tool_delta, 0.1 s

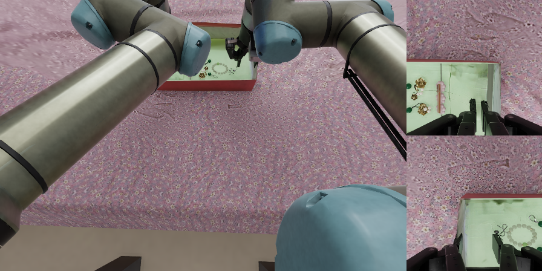R 119 636 403, 0 100 0, -100 0 0, 44. L -112 613 404, 0 100 0, -100 0 -1, 8. Camera 683, -1 96 28, 100 1 0

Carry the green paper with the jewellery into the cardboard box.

R500500500500500500499 L500500500500500500494
